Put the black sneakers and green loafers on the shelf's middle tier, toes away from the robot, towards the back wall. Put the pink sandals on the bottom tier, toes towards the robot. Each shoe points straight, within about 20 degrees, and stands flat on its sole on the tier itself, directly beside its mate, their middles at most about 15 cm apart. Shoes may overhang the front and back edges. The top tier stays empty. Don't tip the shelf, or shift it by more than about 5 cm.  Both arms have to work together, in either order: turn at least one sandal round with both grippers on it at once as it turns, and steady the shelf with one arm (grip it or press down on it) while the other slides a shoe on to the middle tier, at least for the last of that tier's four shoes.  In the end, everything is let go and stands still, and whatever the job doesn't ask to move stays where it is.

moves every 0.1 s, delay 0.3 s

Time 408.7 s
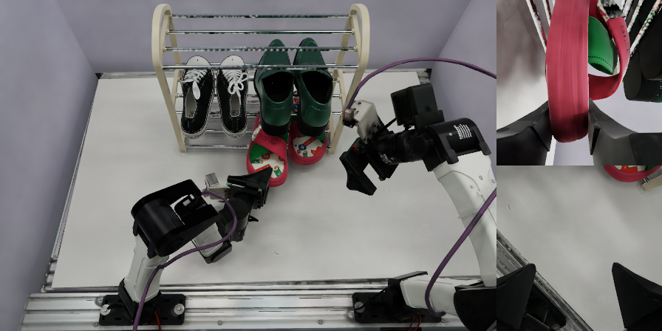C560 R555677345453582533561503580087 L508715369528510596500401510030

L505498534504501500490
L506504519504502500490
L508507512505502500490
L509509508505503500490
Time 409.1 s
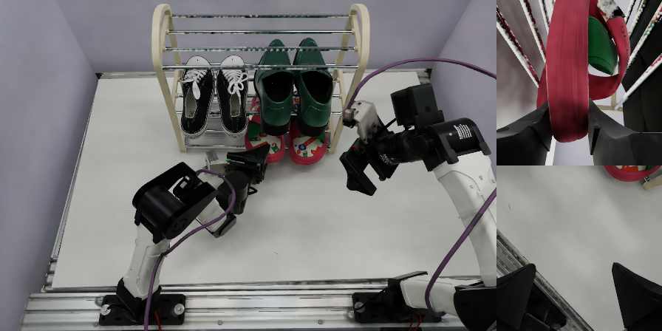C560 R555677345453582533561503580087 L506716386525510596500401510030

L509505508506503499490
L508499507505502499490
L507496506504502500490
L507495505503502501490
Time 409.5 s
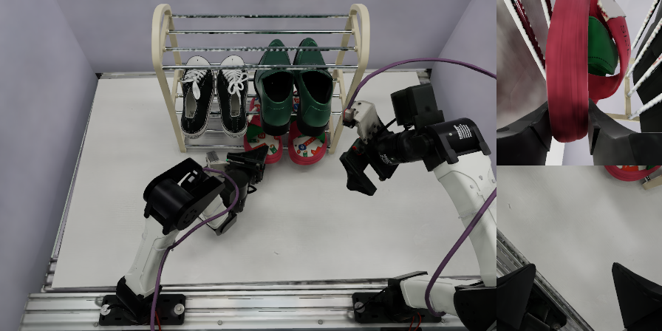C560 R555677345453582533561503579087 L506723389524512596501401512030

L506495505503502501490
L507495505503502501490
L507494505503502501490
L506494504502502500490
